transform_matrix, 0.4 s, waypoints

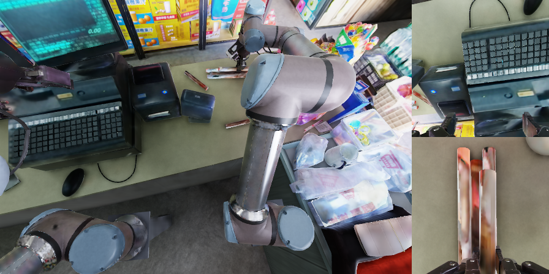R 769 -269 60, 0 0 -100, -100 3 0, 22. L 377 332 421, 48 -1 -88, 1 100 -1, 87. Camera 77 2 761, 38 -7 -92, -9 -100 4
right matrix: -0.029 -1.000 0.002 0.769 -1.000 0.029 -0.003 -0.269 0.003 -0.002 -1.000 0.060; gripper: 0.022
left matrix: -0.877 0.011 0.481 0.377 0.004 1.000 -0.015 0.332 -0.481 -0.011 -0.877 0.421; gripper: 0.087

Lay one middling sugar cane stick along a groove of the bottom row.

right matrix: -0.011 -1.000 0.001 0.792 -1.000 0.011 -0.003 -0.271 0.003 -0.001 -1.000 0.061; gripper: 0.000
